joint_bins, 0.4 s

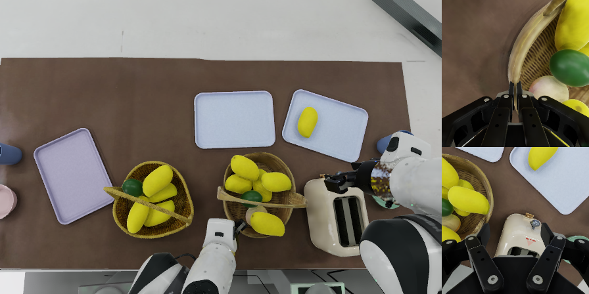R joints 6 -19 1 -126 2 115 -16, 484 -330 244, 14 6 -99, 39 -92 0, 77. L joints 22 -17 -83 -137 -26 151 -80, 323 -60 75, 22 -24 -95, 63 -70 33, 6. Camera 454 -4 851, 16 -2 -99, 0 -100 2

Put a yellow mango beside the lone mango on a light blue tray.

151 64 146 78 128 132 117 225 128 128 128 128 128 128 128 0
